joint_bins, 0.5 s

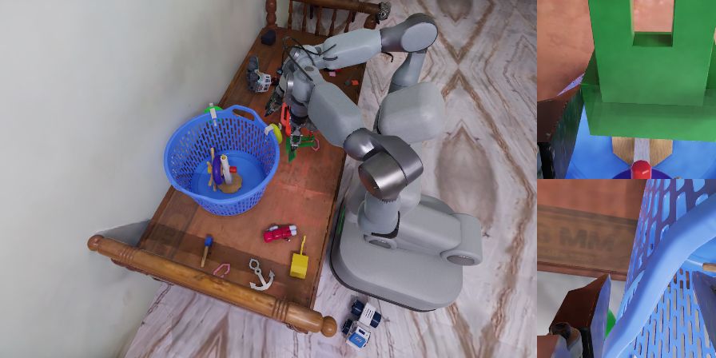R joints -70 -74 40 104 -18 42 1, 516 -177 309, 47 14 -87, -27 96 1, 42. L joints 78 82 -78 -92 -65 -26 79, 355 -12 350, 7 -3 -100, -26 96 -5, 65. Camera 241 638 1180, 16 -49 -86, -95 -31 0

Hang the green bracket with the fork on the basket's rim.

128 128 128 128 128 128 128 105 149 137 126 144 131 135 134 61
